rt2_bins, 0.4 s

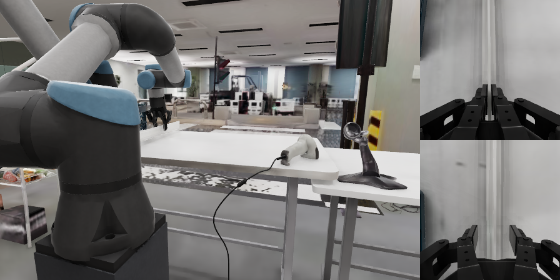R 805 105 54, 17 0 -99, 3 -100 0, 40. L 513 94 49, 43 2 -90, 3 -100 0, 4. Camera -298 -522 225, 93 31 -19, 31 -95 0

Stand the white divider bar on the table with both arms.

0 128 128 121 128 127 128 160 128 128 128 128 128 128 255
